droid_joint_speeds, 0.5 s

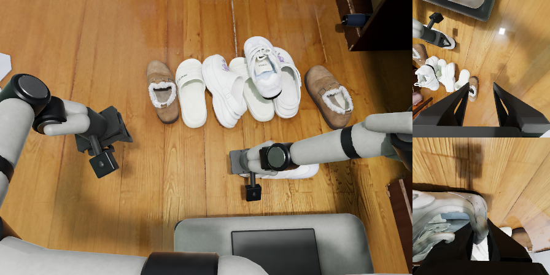R joints -60 2 -114 -70 -46 4 -32, 370 39 69, 29 12 -95, -9 99 10, 20. L joints -58 74 -64 -81 -51 -67 -18, 357 347 294, 0 -33 -94, -32 89 -31, 47. Camera 75 167 977, 39 -3 -92, -5 -100 1

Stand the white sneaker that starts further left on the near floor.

[-0.10, 0.04, 0.01, -0.13, 0.05, 0.01, -0.04, 1.00, 0.00, 0.00, 0.00, 0.00, 0.00, 0.00, 0.00, 0.46]
